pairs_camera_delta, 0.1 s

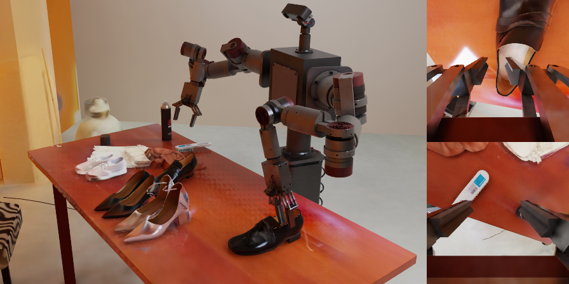R -147 -87 2350, -27 93 26, -85 -36 39, 82. L 230 250 1529, 22 95 24, -52 -9 85, 33. Camera 840, 0 -94 -34

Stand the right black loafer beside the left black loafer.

R: position x=+1 y=+2 z=-1 rotation rx=+0.0 ry=+0.0 rz=+0.0 | L: position x=-2 y=-8 z=-2 rotation rx=+0.1 ry=-0.3 rz=+0.1 grip=+1
